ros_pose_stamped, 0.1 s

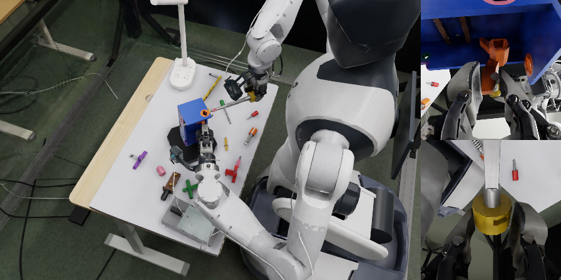R 257 -100 230, 0 0 -100, 70 -71 0, 40. L 379 85 215, 42 -90 7, -5 6 100, 20. Camera 110 743 1244, 19 -51 -84, -94 -35 0
right_pose: {position: {x: 0.2573, y: -0.1001, z: 0.2302}, orientation: {x: 0.925, y: 0.379, z: 0.002, w: 0.002}}
right_gripper: {position: 0.0401}
left_pose: {position: {x: 0.3789, y: 0.0852, z: 0.2151}, orientation: {x: 0.666, y: 0.140, z: 0.166, w: 0.714}}
left_gripper: {position: 0.0198}

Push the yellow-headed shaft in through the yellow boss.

right_pose: {position: {x: 0.2571, y: -0.1001, z: 0.2303}, orientation: {x: 0.925, y: 0.379, z: 0.002, w: 0.002}}
right_gripper: {position: 0.0000}
left_pose: {position: {x: 0.3807, y: 0.0794, z: 0.2152}, orientation: {x: 0.664, y: 0.149, z: 0.176, w: 0.712}}
left_gripper: {position: 0.0000}
